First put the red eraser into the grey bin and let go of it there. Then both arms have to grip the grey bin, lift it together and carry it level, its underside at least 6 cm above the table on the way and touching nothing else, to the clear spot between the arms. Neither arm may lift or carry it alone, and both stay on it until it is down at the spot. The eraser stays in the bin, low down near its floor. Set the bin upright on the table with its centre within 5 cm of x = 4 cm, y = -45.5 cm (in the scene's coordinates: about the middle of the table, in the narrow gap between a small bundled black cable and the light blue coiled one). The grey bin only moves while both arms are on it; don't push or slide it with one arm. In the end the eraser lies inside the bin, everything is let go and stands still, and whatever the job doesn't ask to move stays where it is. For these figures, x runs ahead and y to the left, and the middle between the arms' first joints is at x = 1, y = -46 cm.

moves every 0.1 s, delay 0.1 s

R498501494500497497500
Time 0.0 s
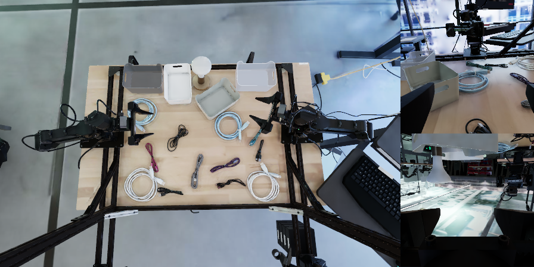C580 R558689311407505535465501406080 L455687293600502503503509400080

R497502488500494495500
R496503485499493493500
R497503491499496495500
R498501490500495496500
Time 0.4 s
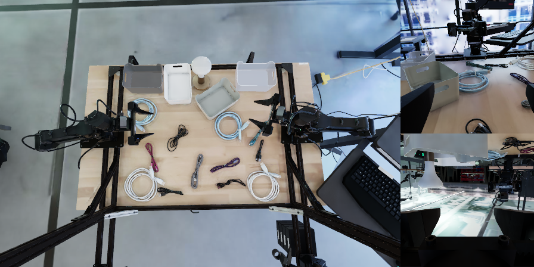C580 R557690307405512529471503404080 L455687293600502503503509400080

R499503488500494495500
R499503485500493493500
R498503485500493493500
R499502490500495496500
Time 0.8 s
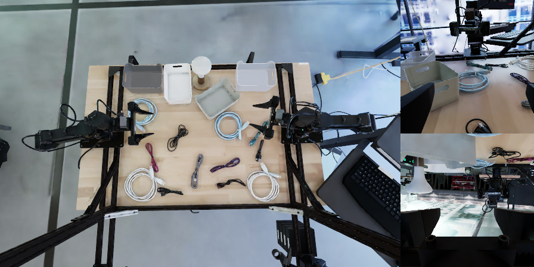C580 R557691302404519521480505402080 L455687293600502503503509400080

R500502490500495495500
R500502487500494494500
R500502484500492493500
R501503484500492493500
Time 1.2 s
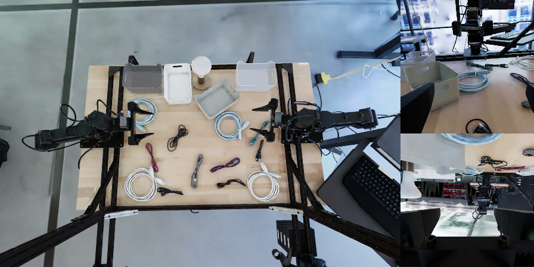C580 R557692297405527513488507401080 L455687293600502503503509400080

R501502490500495496500
R502501490501495496500
R503503489501494494500
R503502485501493493500
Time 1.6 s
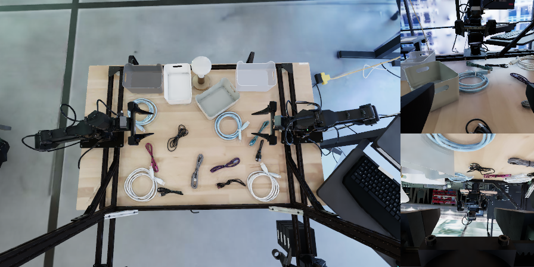C580 R558693292406534506497508400080 L455687293600502503503509400080

R503503485501493493500
R502501490500495496500
R503502492500495496500
R505502488501494494500
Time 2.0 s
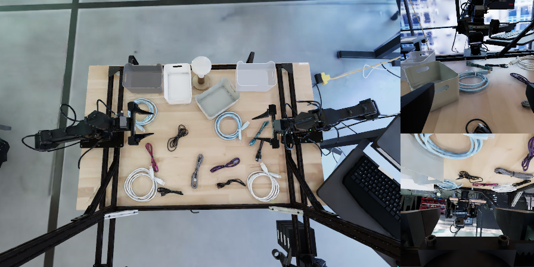C580 R559694288409541498506509401080 L455687293600502503503509400080

R506502485501493493500
R506502486501493493500
R503501493501496496500
R505501492501495496500
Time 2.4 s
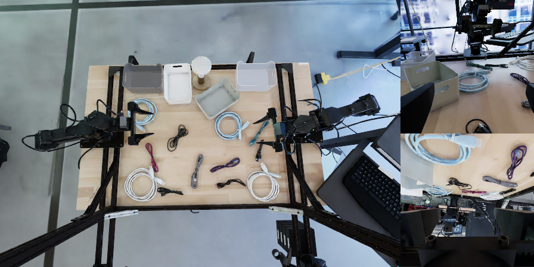C580 R561695283413549491516510402080 L455687293600502503503509400080

R507502489502493494500
R509502487502492493500
R508501487501492493500
R505501492501496496500
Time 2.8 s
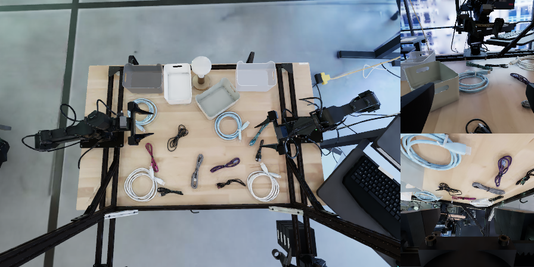C580 R564696279419556485525511404080 L455687293600502503503509400080

R506501493501496496500
R508501490502494495500
R510501489502492494500
R510501488502492494500
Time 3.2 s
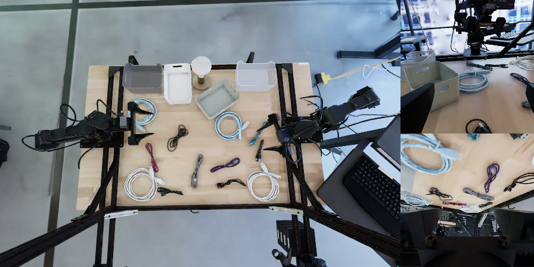C580 R567696275424562480534511406080 L455687293600502503503509400080

R506501493501496496500
R507500493501495496500
R509500492502494495500
R511499490502492494500
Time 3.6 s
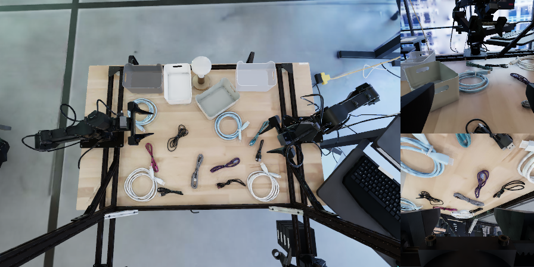C580 R571697272430568476542511410080 L455687293600502503503509400080

R512500489502492494500
R508500494502495496500
R508500493501495496500
R510499493502494496500
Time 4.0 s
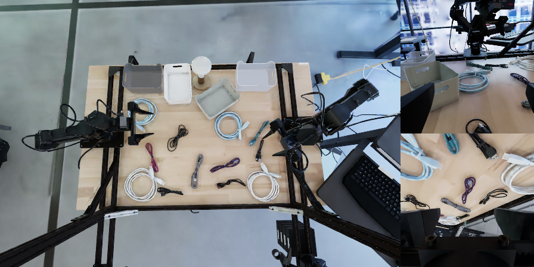C580 R575697269438573472551510415080 L455687293600502503503509400080

R513499492503492495500
R513500492503492494500
R508500494501495496500
R509499494501495497500
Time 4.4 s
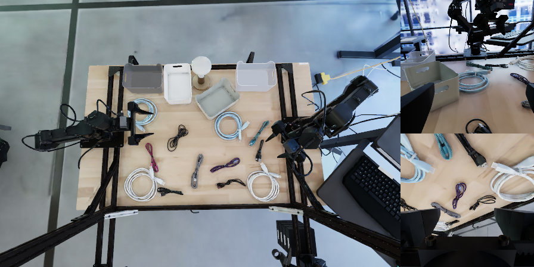C580 R580697266446578469560510420080 L455687293600502503503509400080

R511499494502493496500
R513499493503491495500
R513500494503492495500
R509499495502495496500
